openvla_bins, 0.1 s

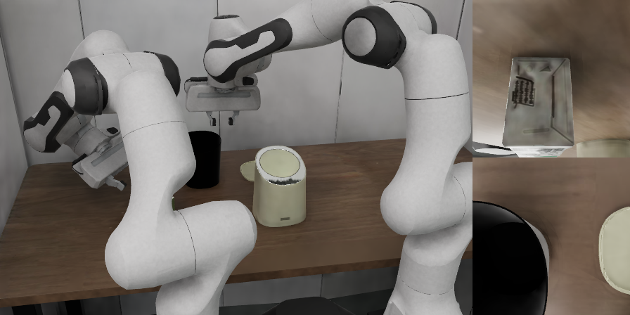R -38 -99 1451, -4 89 45, 98 -4 18, 38. L -272 51 1382, 79 61 -9, 42 -43 80, 78. Camera 782, 0 -88 -47

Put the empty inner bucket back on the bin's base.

128 132 131 129 128 128 124 128 119 122 128 121 129 254
